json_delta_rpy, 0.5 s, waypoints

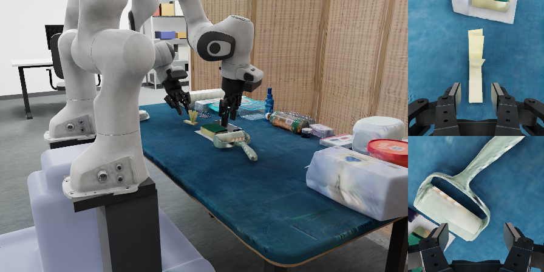R 394 -169 110, 1 20 -98, -83 -54 -12, 62. L 429 252 52, 14 -60 -79, -97 -24 0, 36. Camera -219 -1110 411, 46 84 -30, 87 -48 -1

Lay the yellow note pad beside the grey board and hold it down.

{"right": {"position": {"x": -38.1, "y": 35.9, "z": 9.2}, "rotation": {"roll": 8.0, "pitch": -7.3, "yaw": 36.4}}, "left": {"position": {"x": 0.7, "y": -0.1, "z": 0.6}, "rotation": {"roll": -0.1, "pitch": -0.2, "yaw": 0.1}}}
